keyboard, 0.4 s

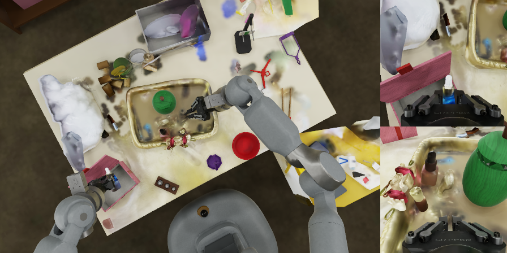R -16 1230 117, -61 77 -19, -29 0 96, 8. L -277 1092 -101, 4 97 26, 96 -11 26, 20. Camera 1263, 0 100 6, 100 0 0

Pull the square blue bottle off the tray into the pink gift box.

L> a20 f29 s31 k4 e1 j2 x20
